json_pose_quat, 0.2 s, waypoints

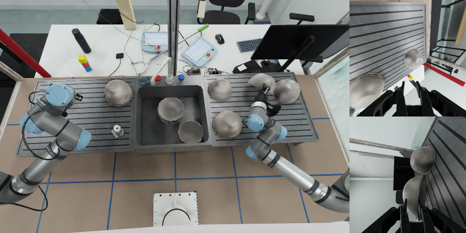R 690 -536 310, 83 -47 -30, -26 14 -96, 33. L 612 530 423, 48 41 -77, 19 81 55, 36. Camera 164 29 1186, 37 -3 -93, -3 -100 2
{"right": {"position": [0.690, -0.536, 0.310], "rotation": [0.298, -0.407, 0.694, -0.513], "gripper": 0.033}, "left": {"position": [0.612, 0.530, 0.423], "rotation": [0.212, 0.164, 0.927, 0.261], "gripper": 0.036}}

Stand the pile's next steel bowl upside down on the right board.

{"right": {"position": [0.681, -0.532, 0.296], "rotation": [0.278, -0.421, 0.719, -0.478], "gripper": 0.068}}
